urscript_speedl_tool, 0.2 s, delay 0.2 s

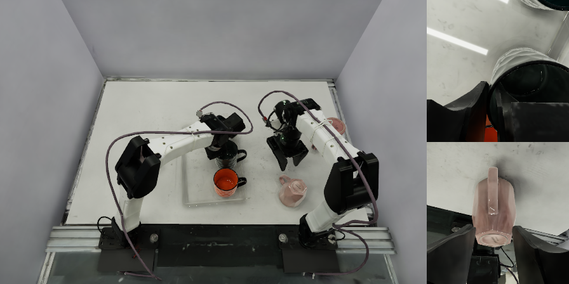R 257 820 401, 2 100 -5, 92 0 39, 42. L -1 865 463, -14 91 40, 93 -2 37, 7. Camera 962, -1 86 51, 100 1 0

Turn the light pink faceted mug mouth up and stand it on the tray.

speedl(in_tool([0.000, 0.000, 0.000, -0.01, -0.01, 0.01]), a=5) # right
rq_move(130) # right
speedl(in_tool([0.001, -0.002, 0.001, -0.01, 0.00, 0.02]), a=5) # left
rq_move(255) # left
